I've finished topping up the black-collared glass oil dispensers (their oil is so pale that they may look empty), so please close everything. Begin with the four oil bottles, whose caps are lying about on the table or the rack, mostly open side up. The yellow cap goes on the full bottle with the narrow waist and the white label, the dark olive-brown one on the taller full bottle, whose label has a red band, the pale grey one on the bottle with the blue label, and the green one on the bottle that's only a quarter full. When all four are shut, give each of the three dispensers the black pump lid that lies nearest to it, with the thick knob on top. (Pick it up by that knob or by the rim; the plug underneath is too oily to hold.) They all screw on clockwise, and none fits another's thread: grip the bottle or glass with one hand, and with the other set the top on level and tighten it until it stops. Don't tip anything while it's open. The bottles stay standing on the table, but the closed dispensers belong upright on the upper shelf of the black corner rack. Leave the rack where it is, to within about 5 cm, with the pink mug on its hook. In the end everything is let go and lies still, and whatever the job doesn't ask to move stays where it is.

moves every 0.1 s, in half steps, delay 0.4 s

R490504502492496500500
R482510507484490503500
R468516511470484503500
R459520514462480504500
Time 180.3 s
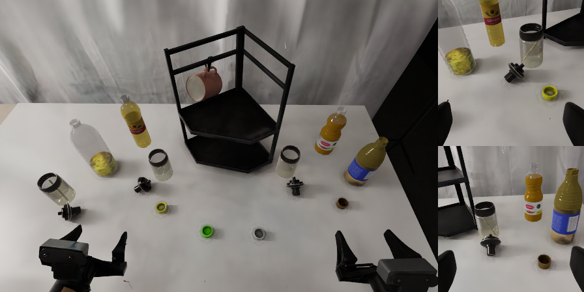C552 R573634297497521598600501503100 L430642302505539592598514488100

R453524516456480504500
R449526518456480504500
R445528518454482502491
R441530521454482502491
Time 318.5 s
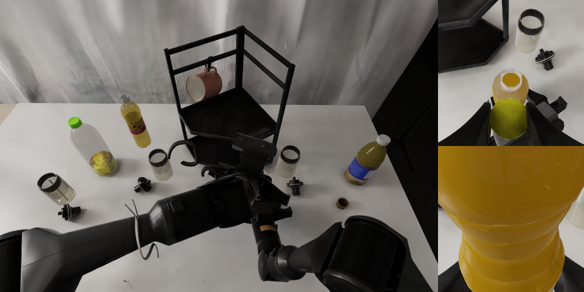C552 R524666337495540592600498506061 L518626324528577557590500456032

R502496496 L500506506
R504498498 L500506506
R504498498 L500504504
R504498498 L500504502
hold
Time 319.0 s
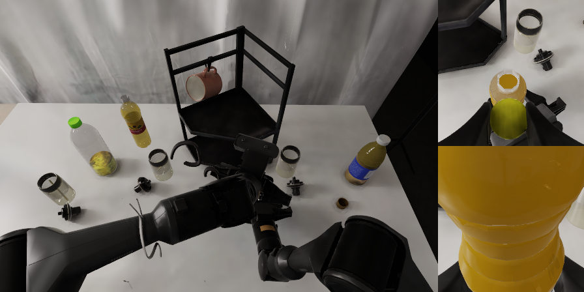C552 R524666337495540592600498506061 L519627324529577557589500455032

hold
hold
hold
L509502518
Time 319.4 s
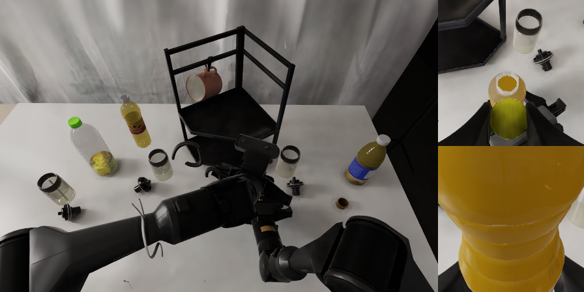C552 R524666336494540592600498508061 L520627324529577557589500455032

L516506535
L522508549
L524510549
L519506531
L511508514
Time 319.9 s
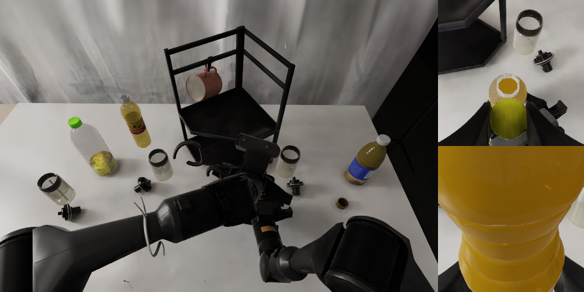C552 R524666336494540591600498508061 L520628326528577557590500456032

L504512502
L504514496
L502518496
L500524496
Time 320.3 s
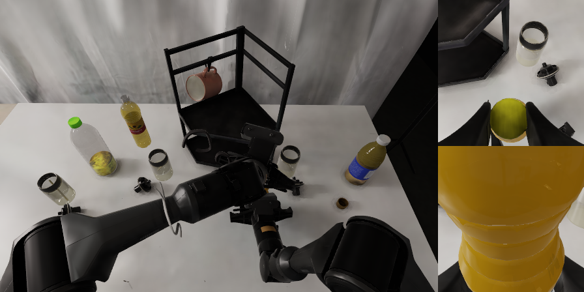C552 R524666336494540591600498508061 L523629333528577557590500457032

L498526496
L498528496
L498528498
L496532498
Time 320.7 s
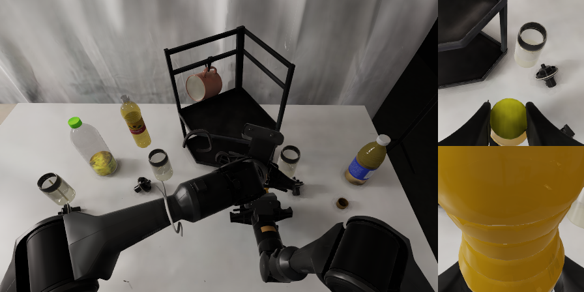C552 R524666336494540591600498508061 L524631334529577557590499456032

L494536496
R496498500502482498490 L496528496498518506500
R494498500502466498490 L498520496500534504500
R490498500502452498490 L496520496500546506500
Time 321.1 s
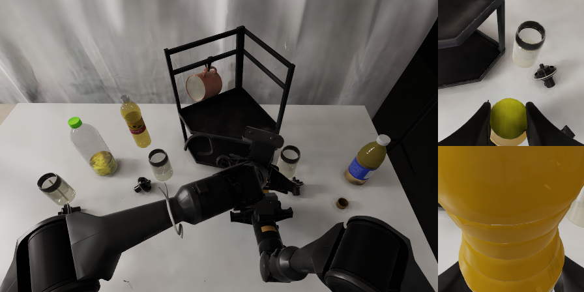C552 R524666336494540591600499507061 L525633333530576557589499455032

R484498499502448500490 L494518496500550506500
R482498497502446500490 L492518496498550506500
R480498495502444502490 L492520494498550508500
R480498491500444502490 L490520492498550508500
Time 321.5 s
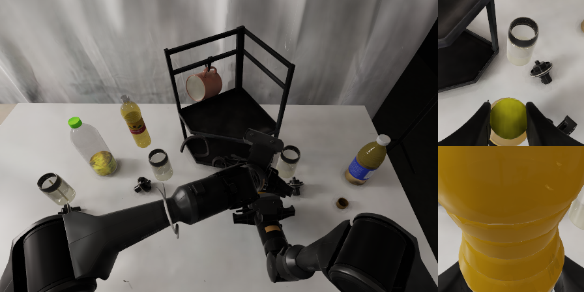C552 R525666336486540591599498516061 L526634333536576555584499446032

R479498489500442500490 L490520490498550508500
R481498489500444500490 L489520488498552506500
R481498489500444500490 L493518486496552506500
R484500491500444502490 L494514490498554506500
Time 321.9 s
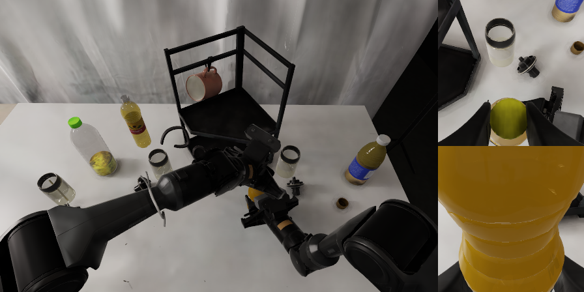C552 R523666337462540583590498543061 L527634334550575543566500424032

R484498493500446502490 L496512492498554504500
R486498493500444502490 L496510490498554504500
R488500493500446500490 L498510490498554504500
R490498490500446500490 L497510488498554504500
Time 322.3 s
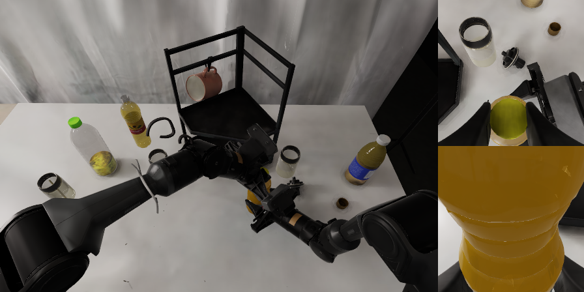C552 R521666335439540568574498568061 L526635332558577528542501409032

R490498490500446500490 L497508488498554502500
R491498488500444502490 L497510486496556502500
R491498486498444502490 L497510484498558502500
R493498486498460502490 L497508484498542502500
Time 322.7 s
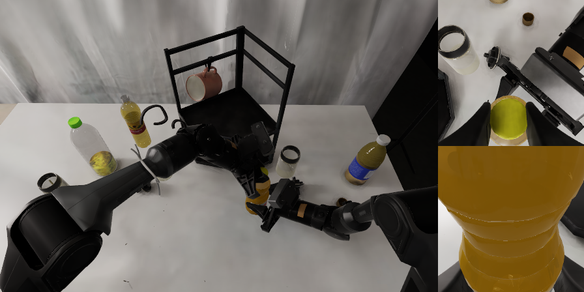C552 R520666335422540548551498586061 L526636332562577510514502401032

R493498488498478502490 L497510484498526502500
R496498492498490502490 L497510488498514500500
R496498496498494504490 L498508490498510500500
R494498496500496504490 L498508490498508500500
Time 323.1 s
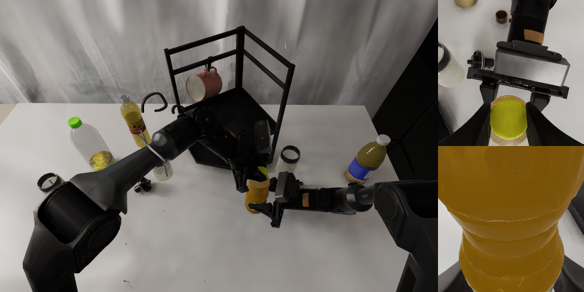C552 R519666334412540525526498597061 L526636331563578493488500401032

R494498496 L500508492500508500500
R496498496 L498508492500506500500
R496498496 L498508494
R496498498 L498508494
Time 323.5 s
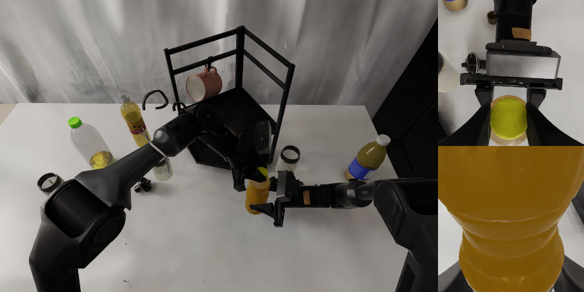C552 R519666333411540520521498598061 L526636331562578490483500401032

R496498498 L498506494
R496498498 L498506494
L498506496
L498506496
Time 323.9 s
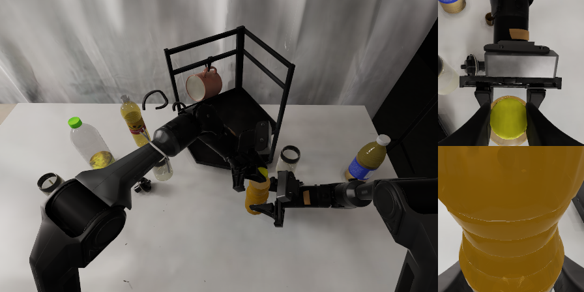C552 R518666333410539519520498598061 L526636330563577489481501402032

L498506496
L498506498
L498506498
L498506500
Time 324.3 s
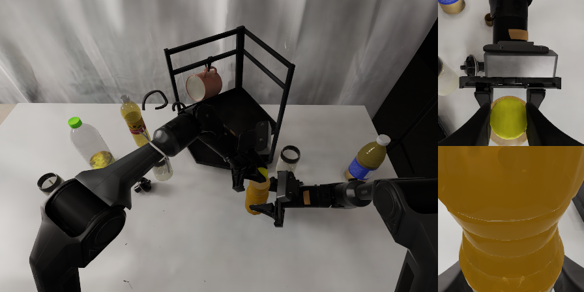C552 R518666333410539519520498598061 L526636330563577488480501402032

L498504500
L498504500
L498504500
L498504500
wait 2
L500502500498500502528
L500504500498500502528
L504494502500500498516
R508498506 L510470504504498492500
R508500506 L512466503504498492500
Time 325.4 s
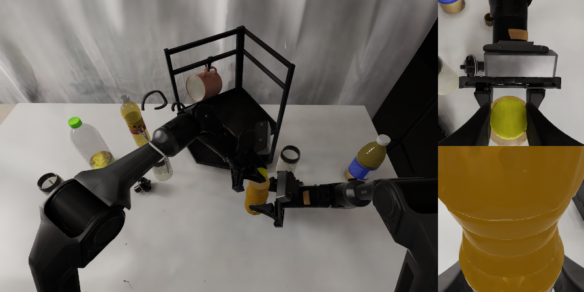C552 R518666333410539518519498598061 L526637330562578488480501402037

R506500506 L510468504504498492500
R506500506 L508472504504498494500
R506500508500518498490 L508478504502482496500
R506500510500534498490 L506486504500466496500
